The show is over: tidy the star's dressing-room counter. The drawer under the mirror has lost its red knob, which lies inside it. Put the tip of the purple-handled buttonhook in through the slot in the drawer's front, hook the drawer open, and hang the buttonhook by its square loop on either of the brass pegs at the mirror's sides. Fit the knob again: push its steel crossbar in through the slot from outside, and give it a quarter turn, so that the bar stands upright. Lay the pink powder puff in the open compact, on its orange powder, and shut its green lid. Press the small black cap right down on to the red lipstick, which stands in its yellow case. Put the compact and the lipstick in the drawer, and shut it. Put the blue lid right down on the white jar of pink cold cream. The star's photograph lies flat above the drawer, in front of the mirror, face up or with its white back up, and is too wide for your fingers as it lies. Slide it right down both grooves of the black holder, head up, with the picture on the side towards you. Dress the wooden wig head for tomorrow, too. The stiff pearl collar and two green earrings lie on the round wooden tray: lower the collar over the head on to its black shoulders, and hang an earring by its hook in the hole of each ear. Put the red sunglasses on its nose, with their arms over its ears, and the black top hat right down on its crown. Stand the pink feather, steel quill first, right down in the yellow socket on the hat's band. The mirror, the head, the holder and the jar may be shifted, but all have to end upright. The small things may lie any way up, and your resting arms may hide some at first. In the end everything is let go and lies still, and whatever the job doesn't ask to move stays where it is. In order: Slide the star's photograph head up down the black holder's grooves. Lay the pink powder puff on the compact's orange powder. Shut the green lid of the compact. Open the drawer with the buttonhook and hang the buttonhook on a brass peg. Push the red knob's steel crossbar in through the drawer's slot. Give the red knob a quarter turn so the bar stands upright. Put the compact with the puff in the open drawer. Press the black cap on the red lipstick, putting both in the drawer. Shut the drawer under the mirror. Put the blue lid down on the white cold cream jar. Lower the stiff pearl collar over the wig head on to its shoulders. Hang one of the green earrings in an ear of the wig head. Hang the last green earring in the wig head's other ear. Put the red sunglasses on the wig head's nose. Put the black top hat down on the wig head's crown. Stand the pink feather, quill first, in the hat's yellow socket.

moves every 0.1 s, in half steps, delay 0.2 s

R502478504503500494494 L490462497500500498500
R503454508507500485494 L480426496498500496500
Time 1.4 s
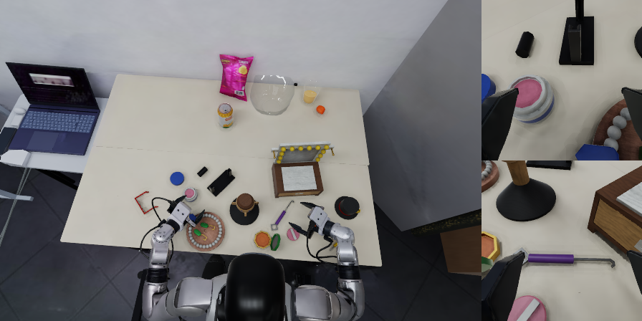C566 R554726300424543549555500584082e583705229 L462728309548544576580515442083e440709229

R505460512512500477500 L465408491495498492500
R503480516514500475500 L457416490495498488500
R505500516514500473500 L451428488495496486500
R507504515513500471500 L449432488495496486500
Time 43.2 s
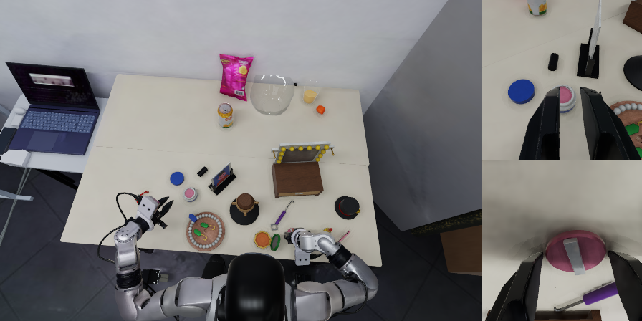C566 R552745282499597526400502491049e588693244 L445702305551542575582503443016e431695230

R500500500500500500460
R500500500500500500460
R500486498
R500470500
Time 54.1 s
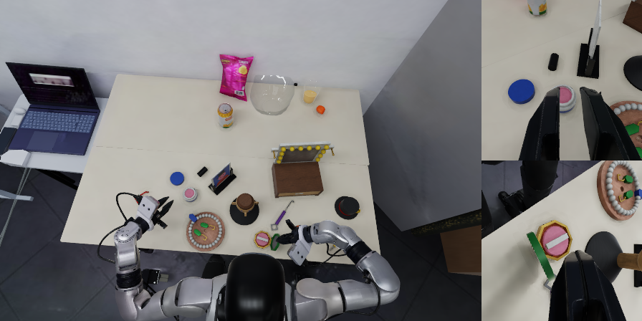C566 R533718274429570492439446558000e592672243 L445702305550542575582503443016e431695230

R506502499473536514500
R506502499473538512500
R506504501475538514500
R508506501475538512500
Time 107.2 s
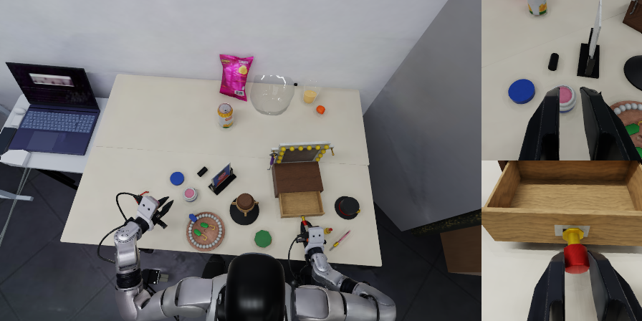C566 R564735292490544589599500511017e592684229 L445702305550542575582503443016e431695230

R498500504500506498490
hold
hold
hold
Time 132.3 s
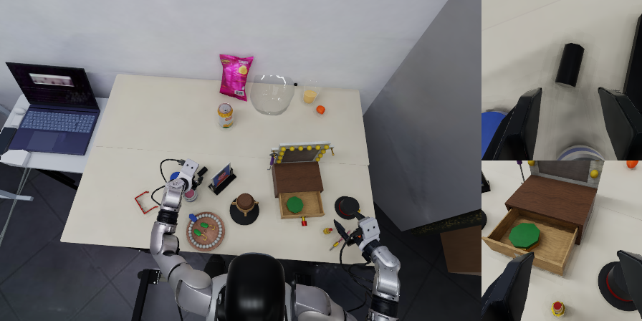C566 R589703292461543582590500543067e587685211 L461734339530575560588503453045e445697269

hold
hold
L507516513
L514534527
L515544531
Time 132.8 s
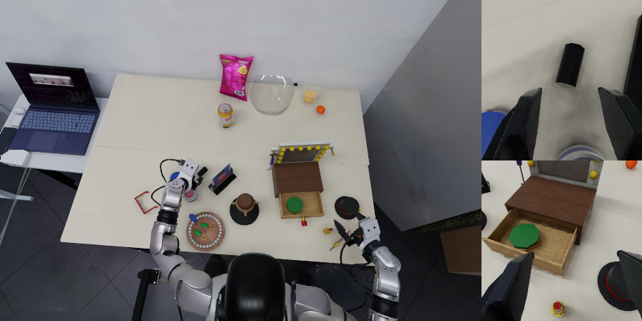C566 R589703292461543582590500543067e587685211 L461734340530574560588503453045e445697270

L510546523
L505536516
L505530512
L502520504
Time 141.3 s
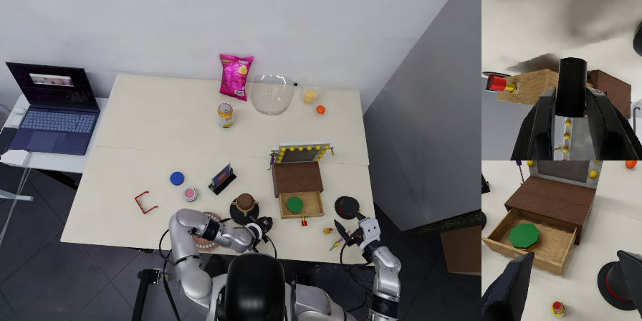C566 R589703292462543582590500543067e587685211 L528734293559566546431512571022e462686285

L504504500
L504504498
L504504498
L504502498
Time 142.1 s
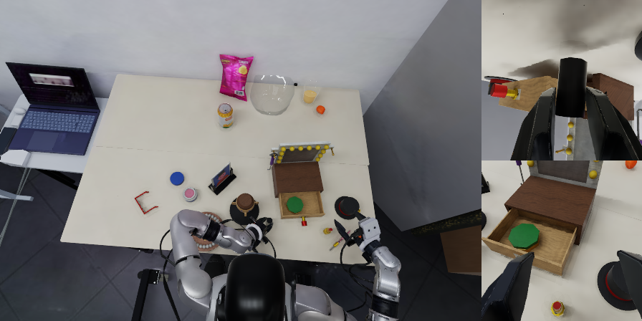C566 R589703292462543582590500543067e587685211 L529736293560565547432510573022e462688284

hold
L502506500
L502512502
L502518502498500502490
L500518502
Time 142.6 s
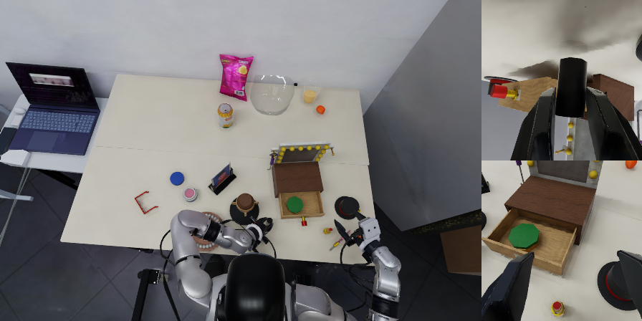C566 R589703292462543582590500543067e587685211 L529736293560565547432510573022e462688284

L500512500
L498514500
L500514500
L500510500
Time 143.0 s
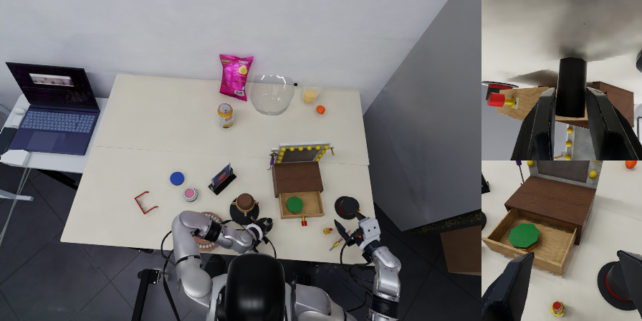C566 R589703292462543582590500543067e587685211 L529739293559566547432510572022e463690284

L500504500
L500502498500500502514
L500502498500500502514
L500502498500500502512
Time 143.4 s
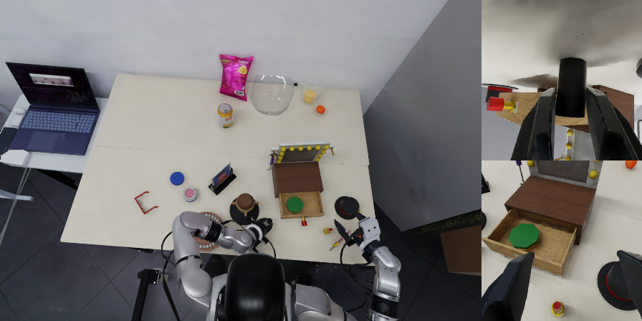C566 R589703292462543582590500543067e587685211 L529740293559566547432510572022e463691284

hold
hold
hold
hold
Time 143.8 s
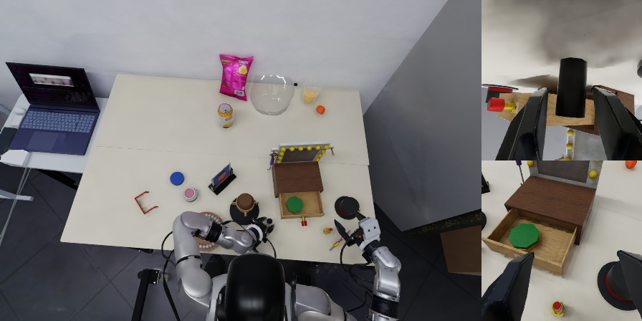C566 R589703292462543582590500543067e587685210 L529740293559566547432509572034e463690284

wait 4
R474516498498496500470 L492486495
R447530497496492498470 L485472487
R425544495496486496481 L480460482
R441534495496488496500 L488466483
R441536495496488496500 L491460487495498494500
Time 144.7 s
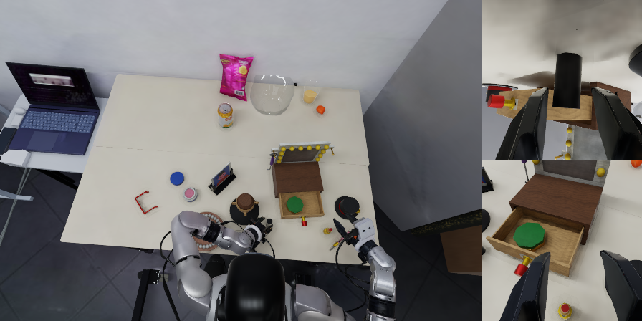C566 R584706292460543581590500544039e587686210 L527738292558566547432508573034e462689284

R435540494494488497500 L491452489493494493500
R421546493494486497500 L489442491491492493500
R437534494496490498500 L495454490492494495500
R437536494496488498500 L498456498487490491500
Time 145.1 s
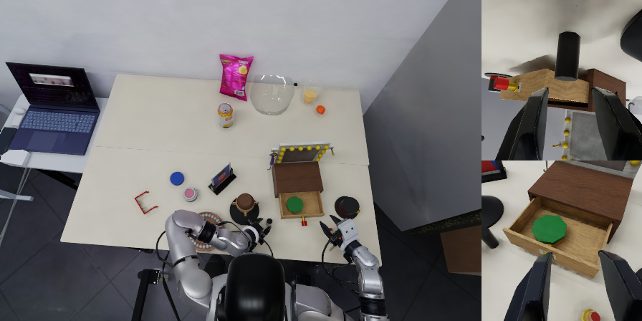C566 R574712291456546577587499550037e586688209 L525731290558566547430511571034e459685284

R433540494494488499500 L500456504485486489500
R421546493494486497500 L501446510483480485500
R437536492494490499500 L505458506485484489500
R437538488494488499500 L503462508485484489500
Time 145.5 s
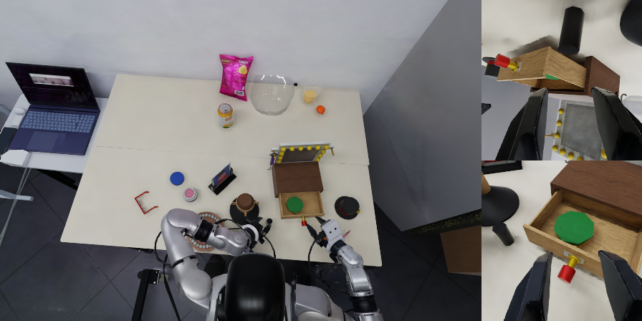C566 R564718291452548573584499555037e585690210 L525724290558567547426518565034e457681284

R431542488494488499500 L501464510485484487500
R419548489494486499500 L499458512483480485500
R435538488494488499500 L499468510487484489500
R434540486492488499500 L499470510485484489500
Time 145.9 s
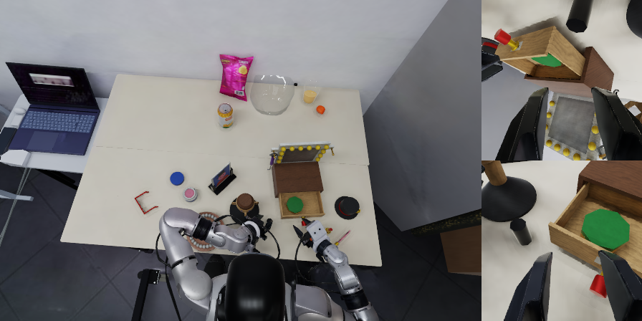C566 R554724290449551570580499559037e585693213 L525718291557568546422528556034e456679284

R429542486492486497500 L497468514485482487500
R416548485492484497500 L495462516483480485500
R436538482492488499500 L499470512487486489500
R460524483494492501500 L495466514483480487500
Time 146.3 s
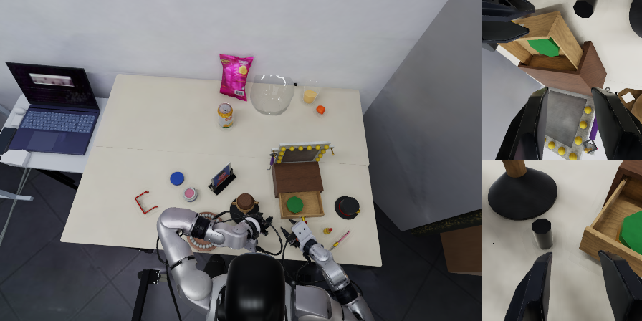C566 R543730290446553565577499564037e584698217 L525713293557569545419538545034e455677284

R481510488496494500500 L494460521478474482500e490500495
R485500493 L486454527474466478500e485502491
R487500493 L485454529472466478500
R487500493 L481454532470464479500
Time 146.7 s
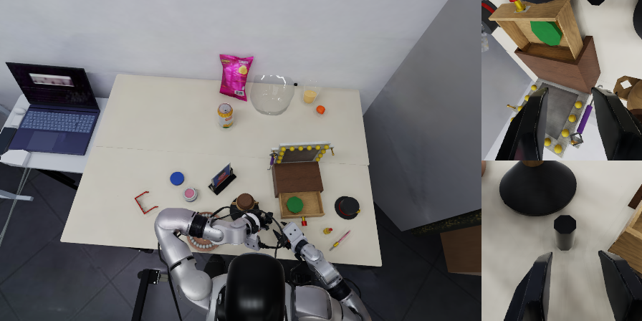C566 R538734289445556562575500566037e583701220 L524708294557570544418548530034e453676283

R487498493e508490505 L481458532470464479500
R490498495e508490505 L477462530470464477500
R492498497 L475464530470464477500
R494498499 L471466531472464476500
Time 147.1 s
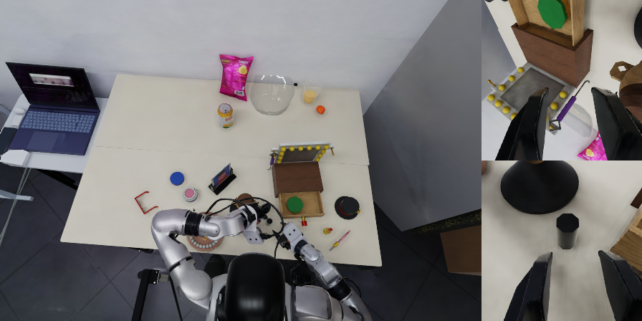C566 R538734288445556561574500567037e584701220 L522701298557571542421560505034e451675282

L470466529472464476500
L466472529472464476500
L464472529472464476500
L460474530474464476500
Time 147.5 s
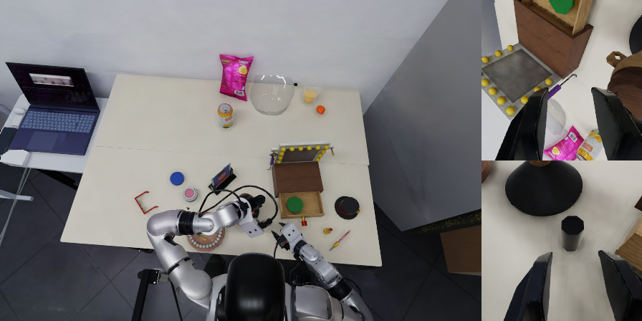C566 R537734288444556561574500568037e584700221 L517696302557571541430568479034e448675280

L460476528474464476500
L458478526474464476500
L456480526474464474500
Re507490505 L452482524474462474500e480516482
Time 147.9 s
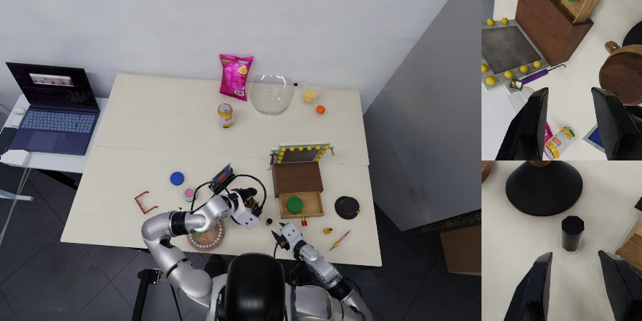C566 R537734288444556561574500568037e584700221 L512693306558571541445570455034e445676277

Re508490505 L450482525476462474500
L450482523478462474500
L446484521478464474500
L443488519478464474500
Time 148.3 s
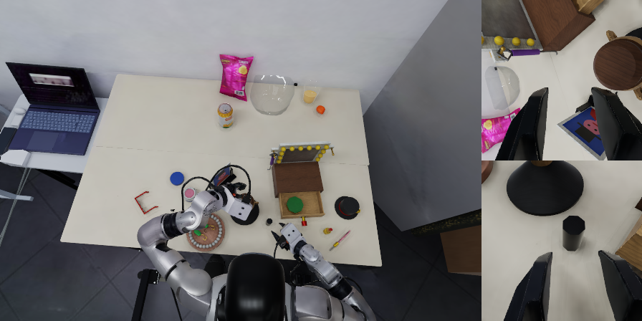C566 R537734288443556561573500568037e585699221 L504691309559570541466567434034e441679274

L441488519480464474500
L439488517482462474500
L437490516482462474500
L435490512482462474500
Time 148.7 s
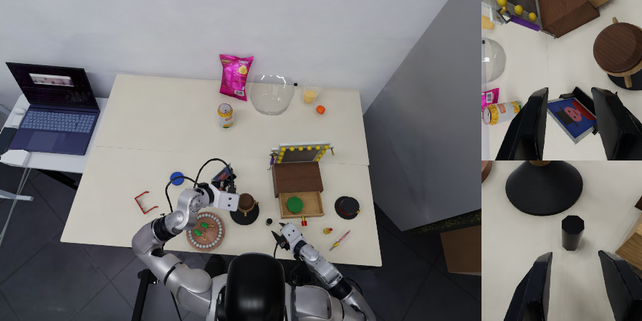C566 R537734288444556561574500568037e585699221 L496691311560568543490559420034e437681269

L433492512483462471500
L430492508483462471500
L428494506485462471500
Re507490505 L428494504488462473500
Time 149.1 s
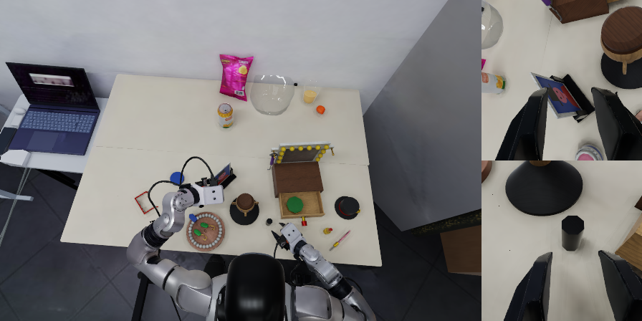C566 R537734288444556561574500568037e585699221 L485692312560565547516548413034e434684263

Re507490505 L426494503490462473500
L426496499489462471500
L423498495489462471500
L421502491491462471500
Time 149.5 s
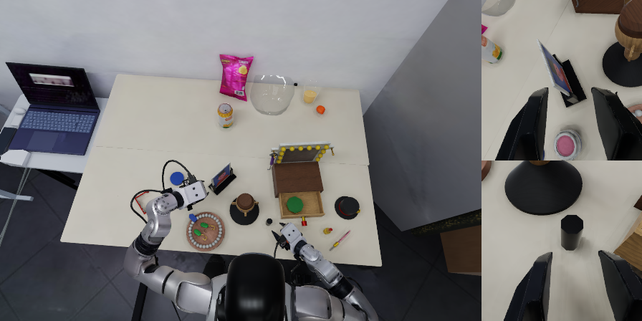C566 R537734288444556561574500568037e586698222 L474693312559560553541534416034e432689256

L419504487493462470500
L418506483495464470500
L424506485498466474500
L441504487500474482500
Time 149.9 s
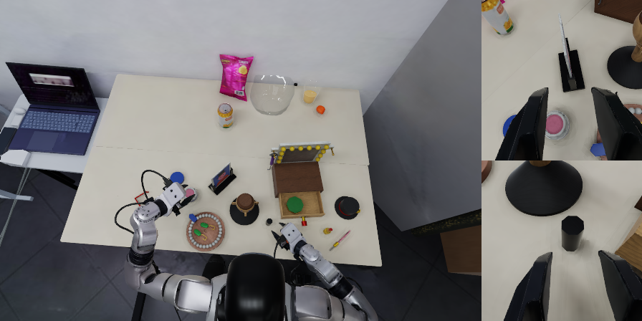C566 R537734288444556561574500568037e586698222 L461695310558553562564517425034e431695248

L453510490501480488500
L463516489501486492500
L469518489499488494500
Re507490505 L473514490500490496500
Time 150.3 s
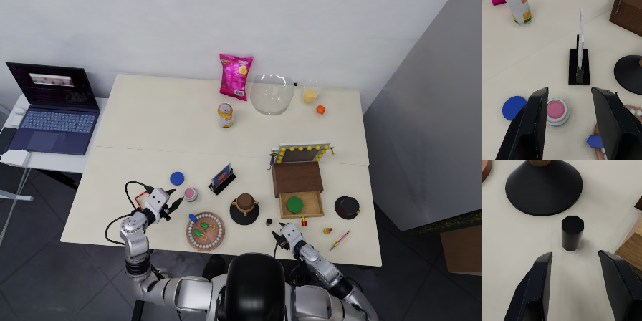C566 R537734288444556561574500568037e586697222 L452697308555546570576508435034e433700242

Re507490507 L477512492500490498500
L479512494500492498500
L481512494500492498500
L481512494500494498500
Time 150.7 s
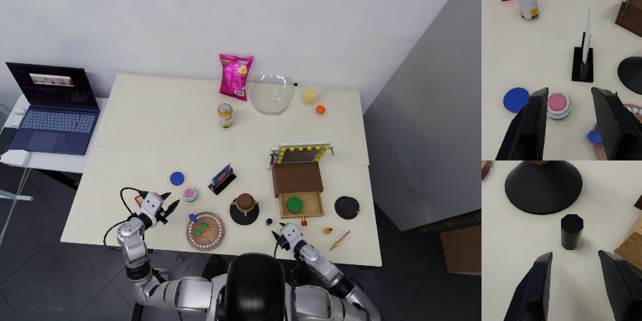C566 R537734288444556561574500568037e587696223 L449700307553543573579504439034e434702239

L481514494500494498500
L486510495
L490506497
L494502497
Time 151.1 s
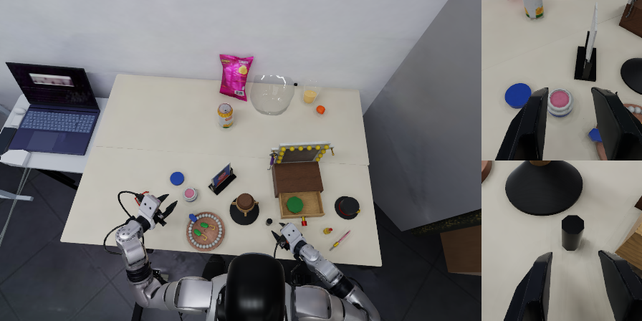C566 R537734288444556561574500568037e587696223 L447702306552541575581502442034e435704237

L496504496
L496504496
L496504496
hold
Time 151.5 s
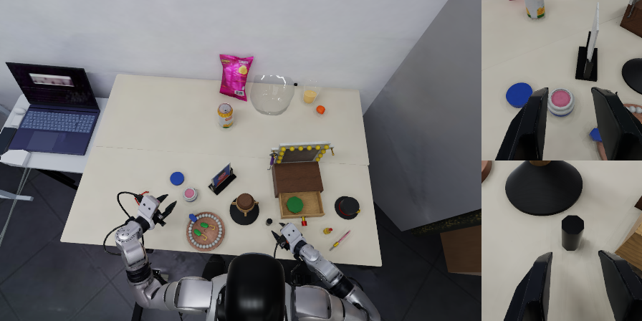C566 R537734288444556561574500568037e587696223 L446702306552541575582502442034e436704237

hold
hold
hold
hold
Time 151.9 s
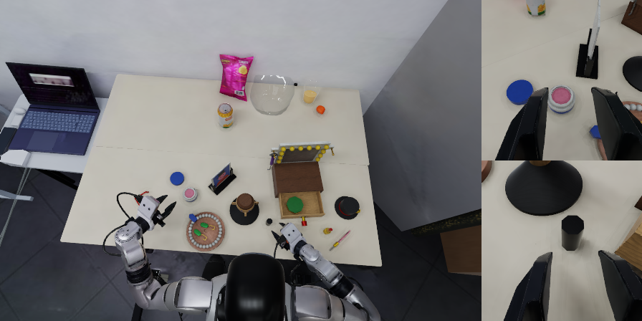C566 R537734288444556561574500568037e587697223 L446702305551542575582502443034e435704236

R487512515500504500500
R477526530502506500500
R473536531500506500500
R480540522496504496500
R483532516
R487524513
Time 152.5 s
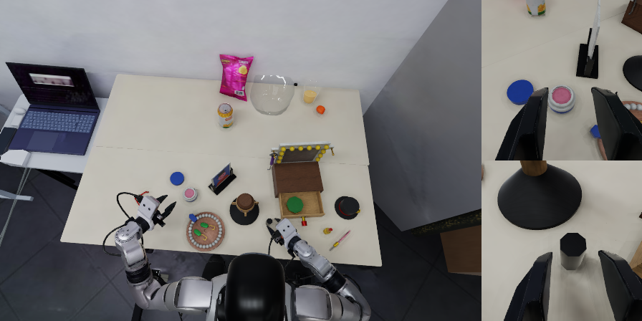C566 R533737293445554564576501565037e584703227 L446702305551542575582502443034e435704236

R495516507
R498508502
hold
hold
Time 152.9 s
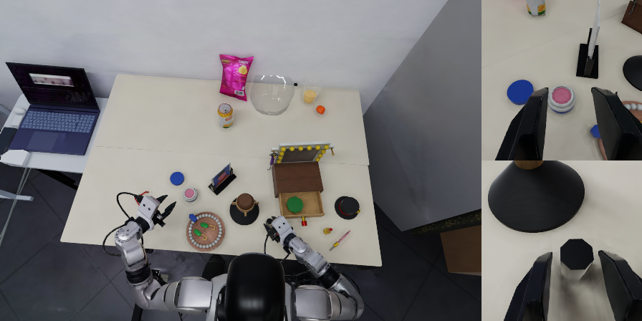C566 R531740295446555563576501565037e582706230 L446702305551542575582503443034e435704236

R498500500502500500463
R498500500502500500463
R498500500500500500476
R500500500500500500480
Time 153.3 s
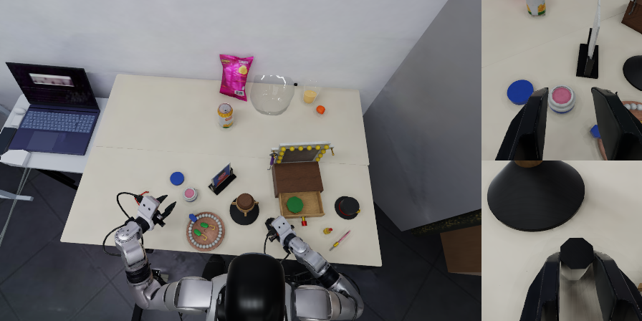C566 R531740295446555563576500565022e582706230 L446702305551542575582503443034e435704236

R500500500500500500480
R500500500500500500480
R500484500
R500470500
R498446500
R498430502
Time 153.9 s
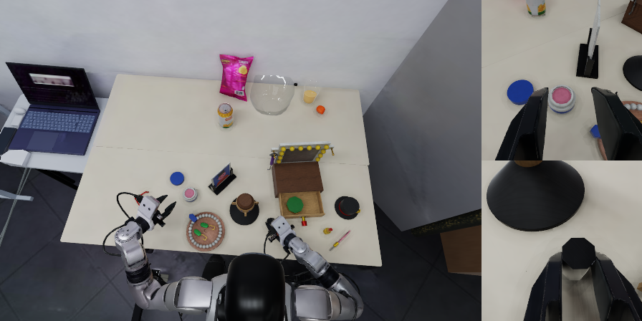C566 R531740295446556563576500565020e582706230 L446702305551542575582503443034e435704236

R498448500
R498474498
R500492500
R500494502
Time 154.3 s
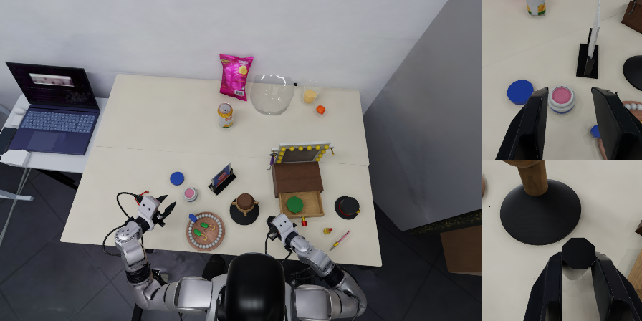C566 R531731295446556563576500565020e583704232 L446702305551542575582503443034e435704236

R500494502
R500494502
R500496502
hold
hold
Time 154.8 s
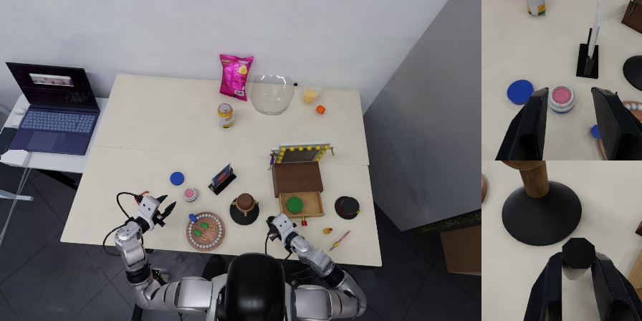C566 R531731295446556563576500565020e584703231 L446702305551542575582503443034e435704236

hold
R520496478500504500490
R540492456500506500490
R547488446502506500490
R548476458506506503490
R557472467508508501490
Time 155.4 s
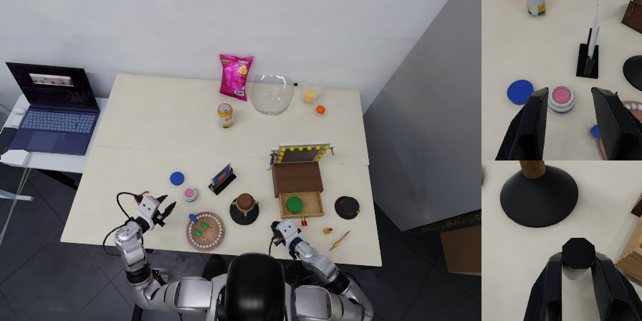C566 R536732289449558563578501563020e586699225 L446702305551542575582503443034e435704236

R562474470508508501490
R567472480510508501490
R573474488510510501490e492438453
R579480489508510497490e490446461
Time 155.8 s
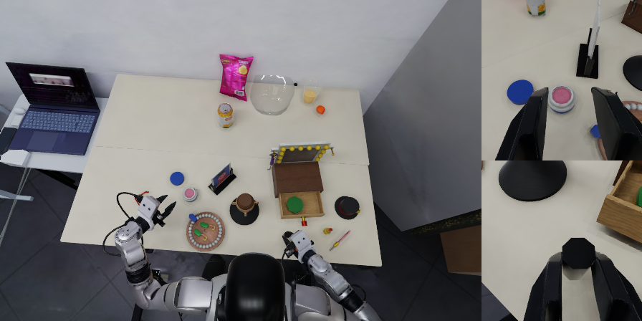C566 R546730281451558565581503558020e587687212 L446702305551542575582503443034e435704236

R582480495506510497490
R587480502506512499490
R587484502502514500490
R587488508500514500490
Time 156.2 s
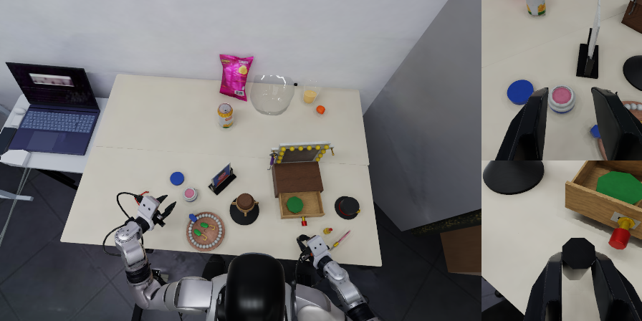C566 R558726278455556570584500554020e585679205 L446702305551542575582503443034e435704236

R588490514500514500490
R584492517500514500490
R561494511500510500490
R549496514498508500490
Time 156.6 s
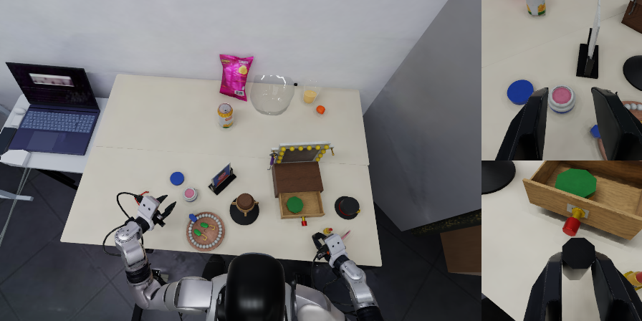C566 R571724280459555573587500549020e585677204 L446702305551542575582503443034e435704236

R544498516498508498490
R544498516498508498490
R541502510498508500490
R535500509498508500490
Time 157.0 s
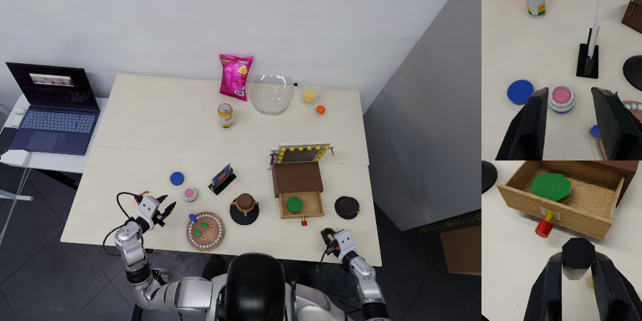C566 R578723283461555574588500547020e586678206 L446702305551542575582503443034e435704236

R531502507498508500490
R527504506496506500490
R527504506498506500490
R526504504496506500490
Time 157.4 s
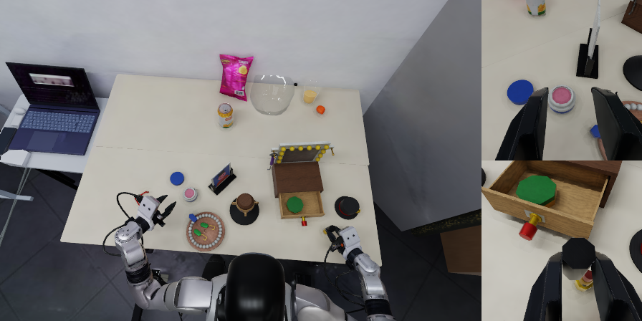C566 R582722286463554575589500545020e587678208 L446702305551542575582503443034e435704236

R524504502496506500490
R518504500
R514504499
R512504497
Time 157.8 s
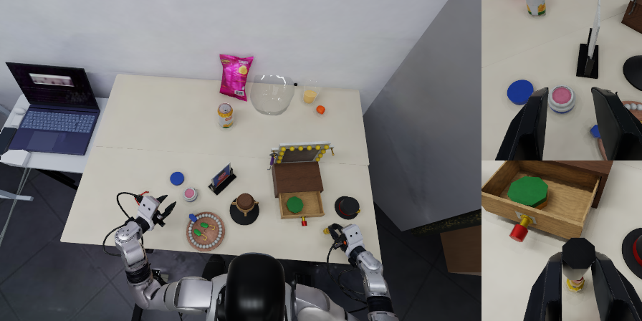C566 R585722287463555575590500544020e588678210 L446702305551542575582503443034e435704236

R512504497
R512504495
R510504497
R506500497
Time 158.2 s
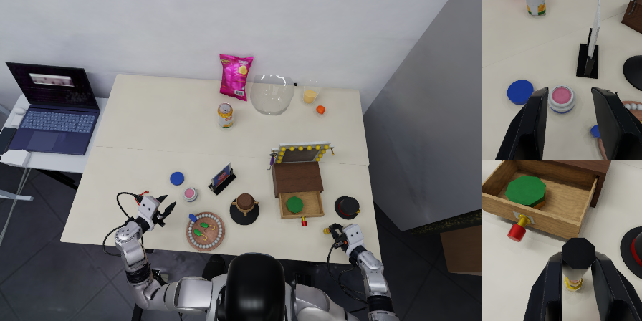C566 R585722287464555575590500543020e588678210 L446702305551542575582503443034e435704236

hold
hold
hold
hold
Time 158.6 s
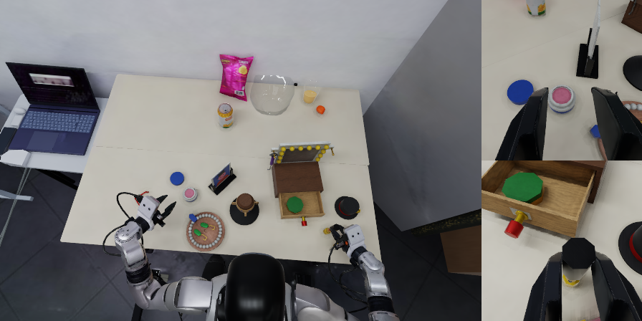C566 R586722286465556575591501542020e588678210 L446702305551542575582503443034e435704236

hold
R500510502
R500520502
R500532500
R500540496
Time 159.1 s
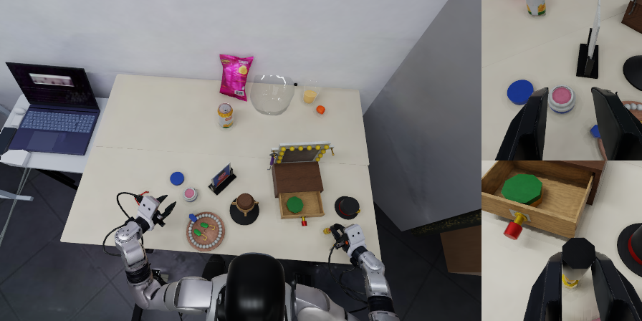C566 R586722287464555576591501542020e588678210 L446702305551542575582503443034e435704236

R500544496
R500546496
R499542494
R497538494
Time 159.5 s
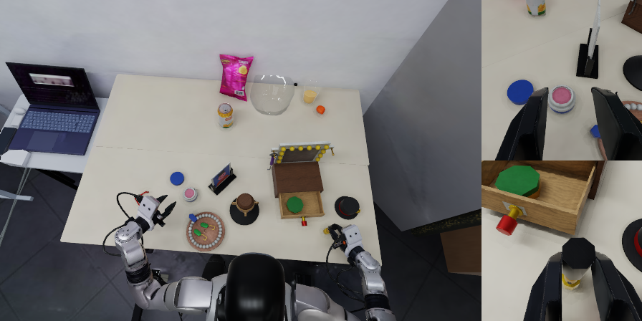C566 R586728287464554576591501542020e588682211 L446702305551542575582503443034e435704236

R499532490496500496490
R499526488494500497490
R500526482490500497490
R502530480488502499490
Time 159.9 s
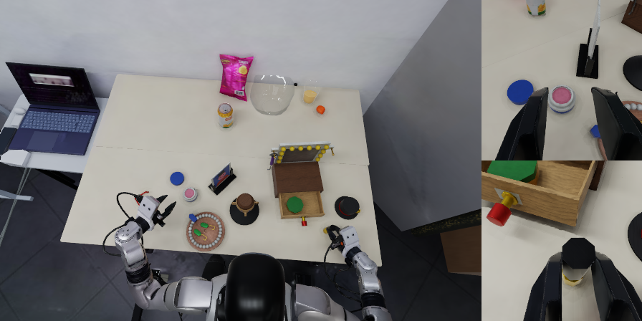C566 R586732287465554576591500542020e588685212 L446702305551542575582503443034e435704236

R501520486492500501490
R499516488492500501490
R499510492494500499490
R498502496496500498490
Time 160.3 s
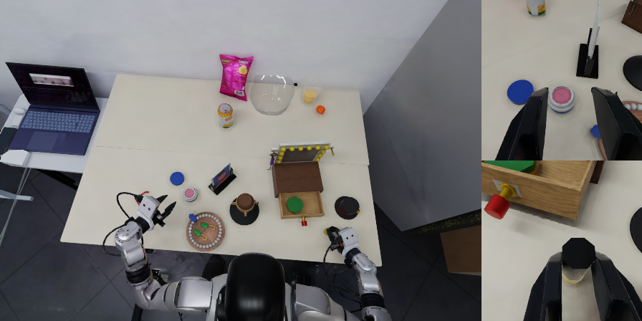C566 R586734286465556576591500542020e588685212 L446702305551542575582503443034e435704236

R498496500500500498490
R496490504
R497476506504498500490
R495466507
